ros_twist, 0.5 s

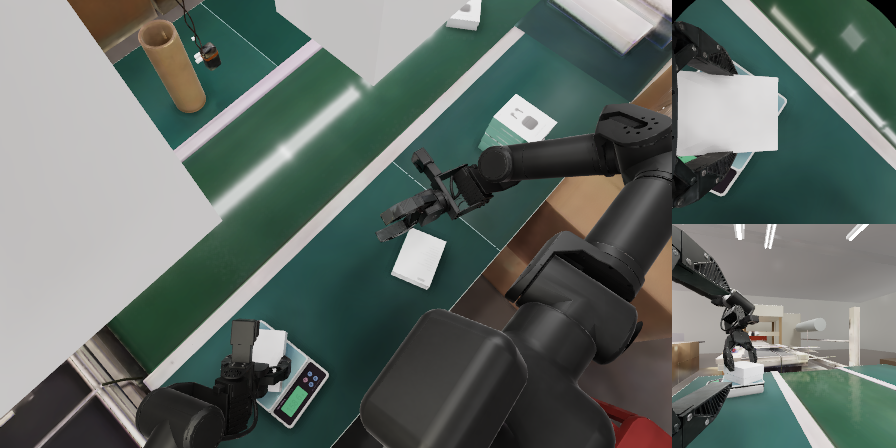R 316 -212 200, 35 94 0, 0 -1 -100, 108. L 318 137 73, 20 -28 -94, -77 -64 3, 93. Camera 166 59 1075, 24 -25 -94, -72 -69 0

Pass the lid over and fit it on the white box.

right_twist: {linear: {x: 0.000, y: 0.000, z: 0.000}, angular: {x: 0.00, y: 0.00, z: 0.00}}
right_gripper: {position: 0.108}
left_twist: {linear: {x: 0.002, y: 0.003, z: -0.010}, angular: {x: 0.04, y: -0.04, z: 0.00}}
left_gripper: {position: 0.090}
